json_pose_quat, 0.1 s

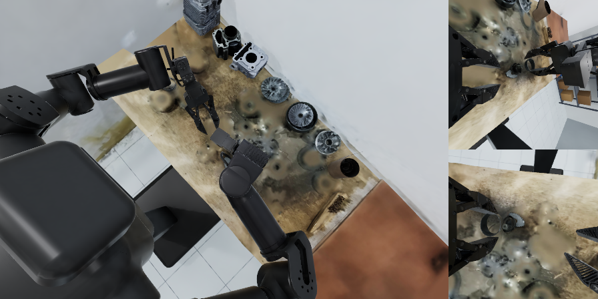R 359 -102 102, 0 0 -100, 98 20 0, 55. L 360 76 136, -19 -73 -66, -95 29 -5, 39. Camera 242 -123 912, 13 13 -98, 74 -67 1
{"right": {"position": [0.359, -0.102, 0.102], "rotation": [0.002, -0.631, -0.775, -0.001], "gripper": 0.055}, "left": {"position": [0.360, 0.076, 0.136], "rotation": [0.320, 0.533, -0.738, 0.264], "gripper": 0.039}}

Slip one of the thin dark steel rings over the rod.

{"right": {"position": [0.351, -0.079, 0.088], "rotation": [0.003, -0.629, -0.777, 0.000], "gripper": 0.033}, "left": {"rotation": [0.319, 0.533, -0.738, 0.263], "gripper": 0.040}}
